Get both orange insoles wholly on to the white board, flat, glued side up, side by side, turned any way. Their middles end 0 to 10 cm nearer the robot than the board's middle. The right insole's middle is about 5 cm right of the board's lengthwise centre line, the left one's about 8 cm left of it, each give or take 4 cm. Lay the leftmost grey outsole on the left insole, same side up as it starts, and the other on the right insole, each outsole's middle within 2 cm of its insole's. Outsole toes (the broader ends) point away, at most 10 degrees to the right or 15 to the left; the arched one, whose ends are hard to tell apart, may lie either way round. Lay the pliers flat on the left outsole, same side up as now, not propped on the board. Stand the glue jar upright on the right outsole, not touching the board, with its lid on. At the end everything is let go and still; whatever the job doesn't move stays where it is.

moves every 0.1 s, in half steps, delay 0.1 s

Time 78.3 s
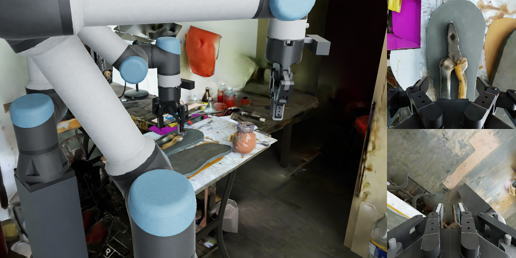C524 R547576443496600498499498400026 L481630544499600500579501439080

L504482500
L504488500
L503492501
L503494501
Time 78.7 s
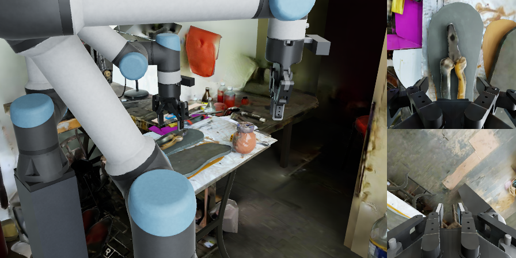C524 R547576443496600498499498400026 L481629544500600500579501439080

hold
hold
hold
hold
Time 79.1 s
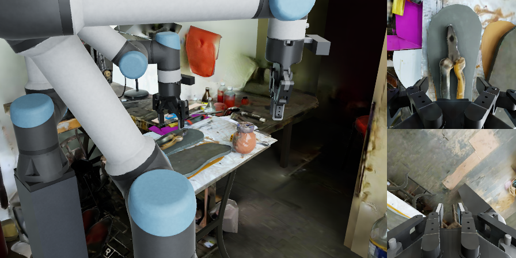C524 R547576443496600498499498400026 L482628545500600500579500439080

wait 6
L509500500
L538492499498504501500
L581482498500506500500
L632470496500510500500
L679460493500514500500
L714456487500516500500
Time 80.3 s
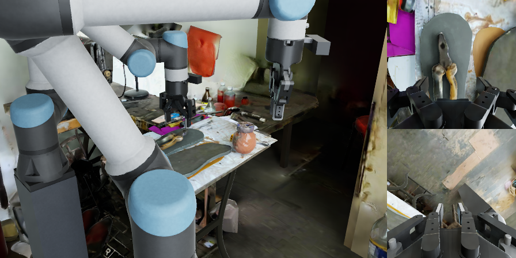C524 R547576443496600498499498400026 L492626545500600500578500437080

L736458482500520500500
L744462476500520500500
L735470472500520500500
L715478471500518500500
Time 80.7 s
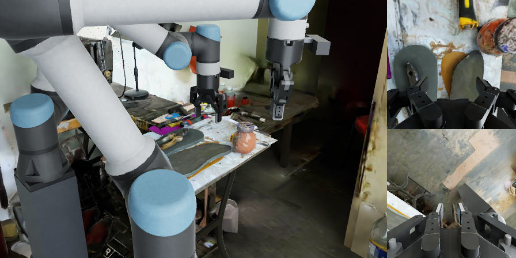C524 R547576443496600498499498400026 L521621543500600500573500431080

L682486471500516500500
L635492476500512500500
L589496481500508500500
L552498488
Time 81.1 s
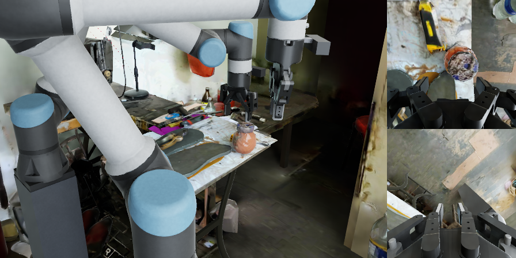C524 R547576443496600498499498400026 L541619540500600500568500427080

L527498491
L513498494
L506498495
L505498496
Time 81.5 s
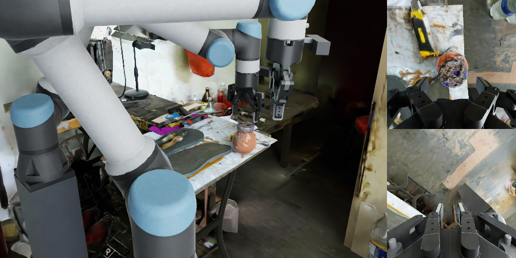C524 R547576443496600498499498400026 L544619540500600500568500426080

L501500497
hold
hold
hold
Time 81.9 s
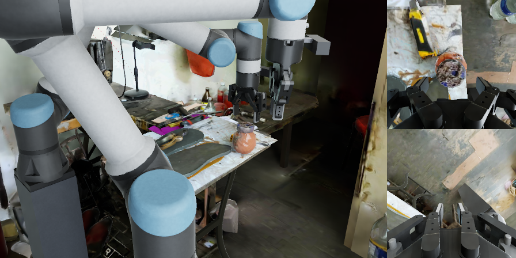C524 R547576443496600498499498400026 L545619539500600500567500426080

hold
L500512504
L502522508
L502530513
L502538513
L501542511
L499542507
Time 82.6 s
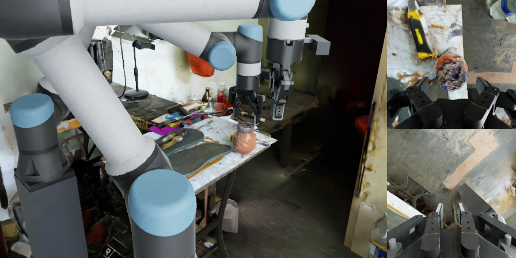C524 R547576443496600498499498400026 L545623540500600500567500426080

L498538505
L498534505
L498528505
L498522505
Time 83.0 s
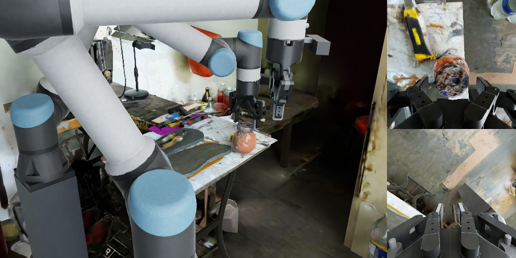C524 R547576443496600498499498400026 L545626540500600500567500426080

L498514505500500500460
L497510504500500500460
L497506504500500500460
L497504504
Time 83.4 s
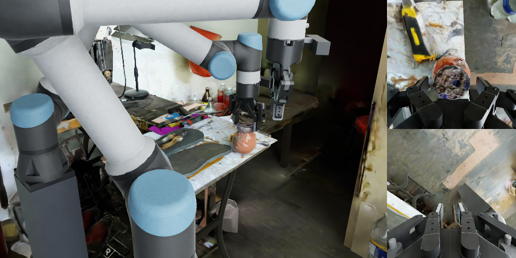C524 R547576443496600498499498400026 L545628540500600500567500426066

L497504504500500500460
L497504504500498500460
L497504504501498502460
L497504504501498502460
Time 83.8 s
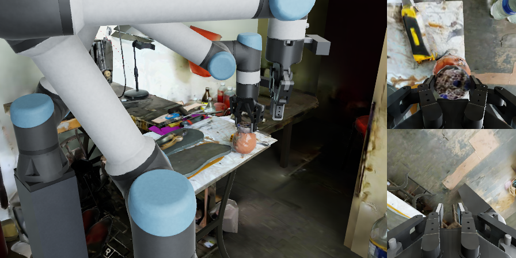C524 R547576443496600498499498400026 L545628540501600500567500426056

L497504504
L497504504
L497504504
L497504504
L497492504
L497480504
L497468504
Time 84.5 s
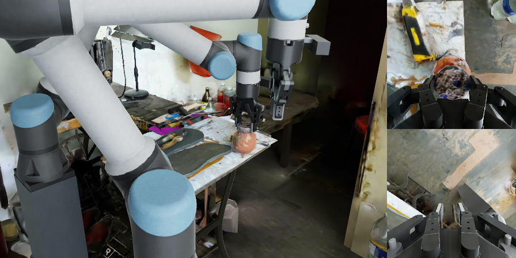C524 R547576443496600498499498400026 L545628540500600500567500426056

L499456503
L502448504
L504444503
L504444503
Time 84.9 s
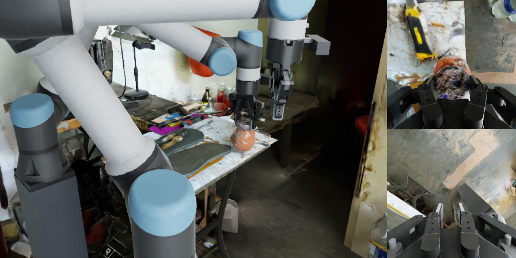C524 R547576443496600498499498400026 L544624540499600500567501426056

L504456503
L504466503
L504476503
L504482503
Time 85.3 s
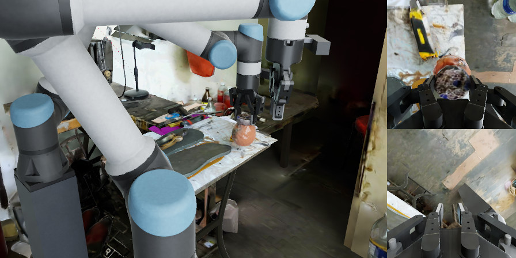C524 R547576443496600498499498400026 L544621540499600500567501426056

L504484503
L504486503
L501490502
L501494502
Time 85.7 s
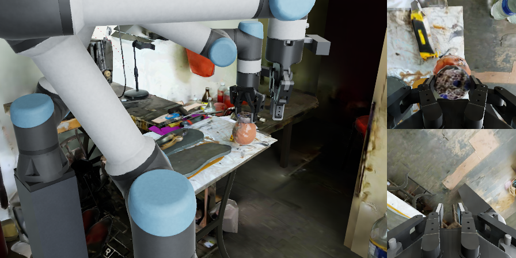C524 R547576443496600498499498400026 L545619540499600500568501426056

hold
hold
hold
L500504500
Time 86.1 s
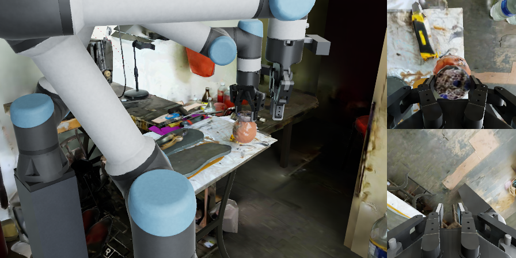C524 R547576443496600498499498400026 L545618541500600500568500426056

L500504500
L500504500
L500504500
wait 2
L488500490
L459488462
L415476426
L367464392
L320460368
L288466363
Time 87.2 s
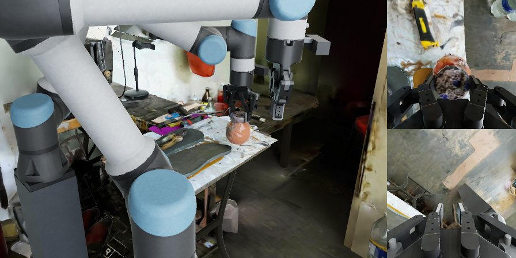C524 R547576443496600498499498400026 L534615532500600500568501426056

L326478394
L324488408
L339498425
L365504442
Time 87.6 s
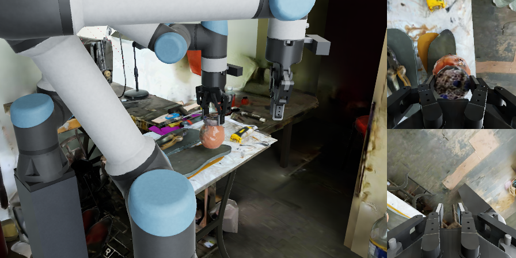C524 R547576443496600498499498400026 L514613520500600500568501426056

L403504461
L439504476
L467502487
L483500493
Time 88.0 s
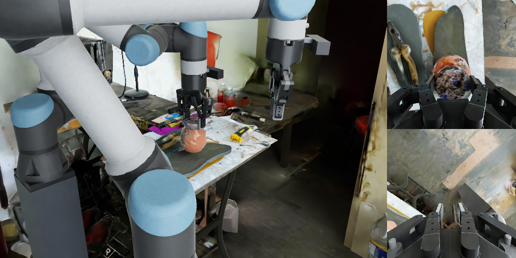C524 R547576443496600498499498400026 L501613514500600501568501427056

L491500495
L496500495
hold
hold
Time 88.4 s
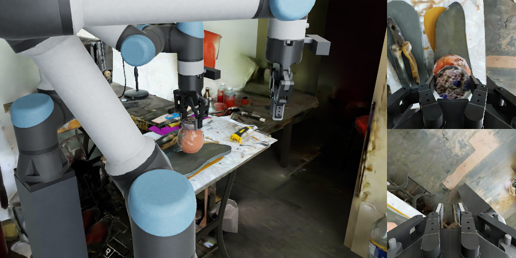C524 R547576443496600498499498400026 L500613514500600500568500426056

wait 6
L503512501
L501524502
L501530502
L499532503
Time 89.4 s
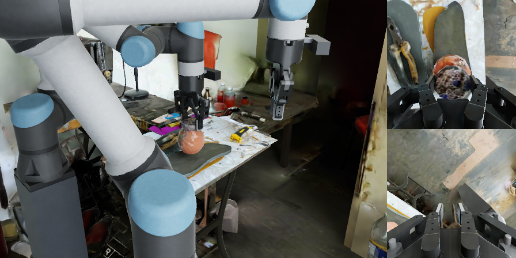C524 R547576443496600498499498400026 L500615513500600500568500426056

L496530502
L496528502
L496524502
L496518502498500501524
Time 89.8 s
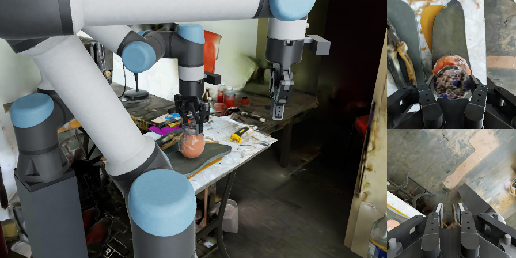C524 R547576443496600498499498400026 L500618513500600500568500426056

L496514502498500501524
L495510503500500500524
L495506503500500500524
L495506503501500502519
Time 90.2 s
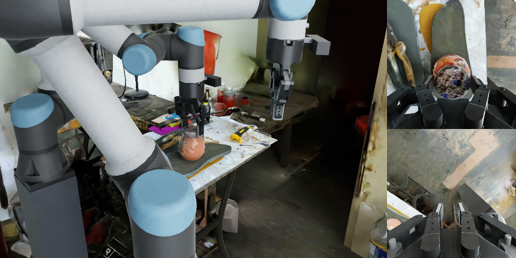C524 R547576443496600498499498400026 L500619513500600500568500426068

L495504503501500502505
L496504502
L496504502
L496502502
hold
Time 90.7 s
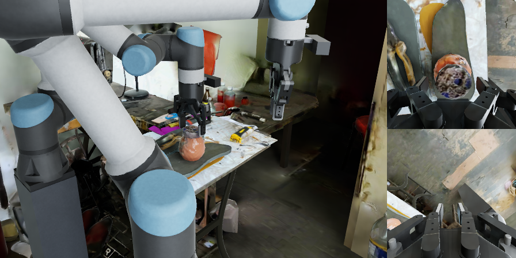C524 R547576443496600498499498400026 L500619513500600500568500426080

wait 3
L502488499
L502476499
L502464499
L504454498
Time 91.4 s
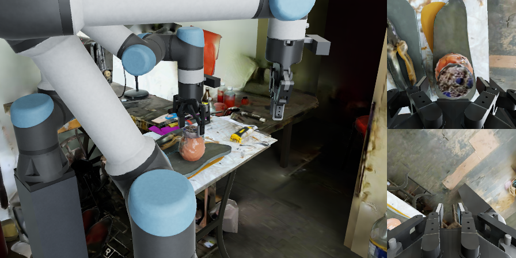C524 R547576443496600498499498400026 L499619513499600500568501426080

L504458500
L504454500
L504452500
L504450498
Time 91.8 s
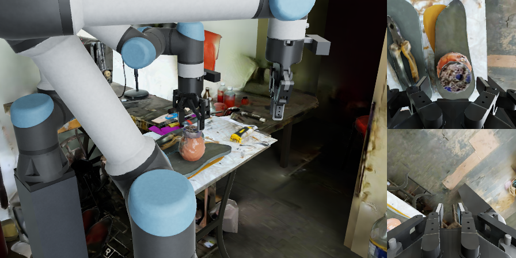C524 R547576443496600498499498400026 L499615514499600500568501426080

L504446498
L504456498
L504466498
L504476498
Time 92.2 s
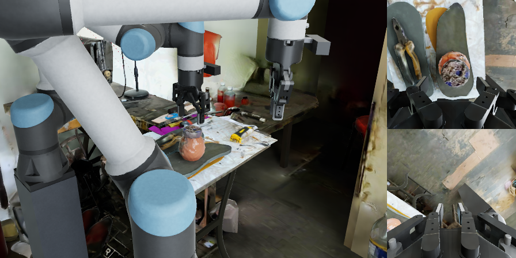C524 R547576443496600498499498400026 L499609514499600500568501426080

L505484497
L504490498
L504496498
hold
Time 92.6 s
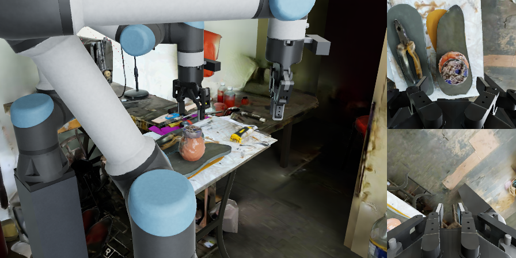C524 R547576443496600498499498400026 L500607514500600500568500426080

hold
hold
hold
hold
hold
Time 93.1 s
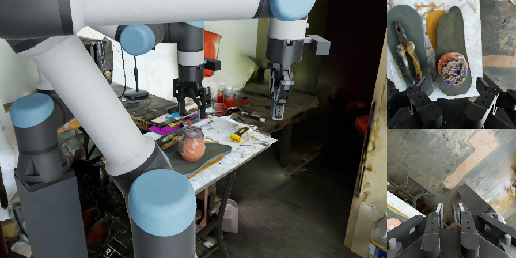C524 R547576443496600498499498400026 L500607513500600500568500426080

L498504501
L498504501
hold
hold
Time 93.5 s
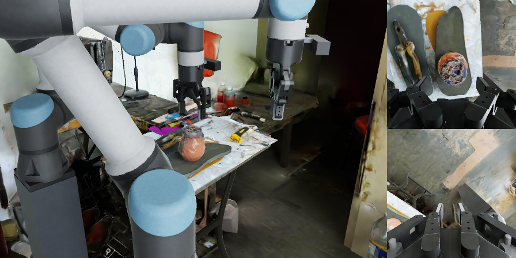C524 R547576443496600498499498400026 L500607513500600500568500426080

hold
hold
hold
hold
